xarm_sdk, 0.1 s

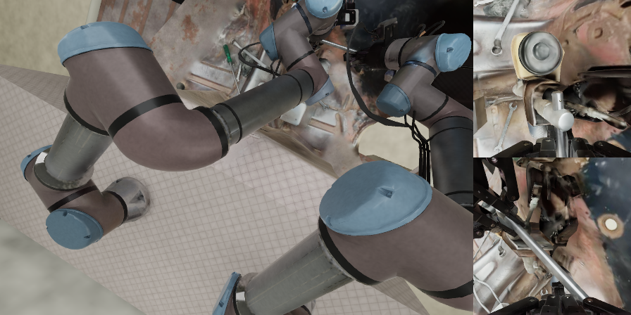R 734 -124 250, -4 53 -85, 74 -56 -38, 0. L 741 -4 266, 6 -6 -100, 100 2 6, 13. Camera 471 -31 1105, -27 11 -96, 43 -88 -22
right.set_servo_cartesian([734.4, -123.5, 250.5, -156.2, -21.7, 43.8])
right.set_gripper_position(0)
left.set_servo_cartesian([741.0, -3.9, 265.9, 176.5, 3.8, 91.1])
left.set_gripper_position(127)

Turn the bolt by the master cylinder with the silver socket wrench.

right.set_servo_cartesian([738.4, -124.9, 249.3, -156.3, -21.7, 43.8])
right.set_gripper_position(1)
left.set_servo_cartesian([741.0, -1.9, 264.9, 176.4, 2.7, 92.6])
left.set_gripper_position(3)
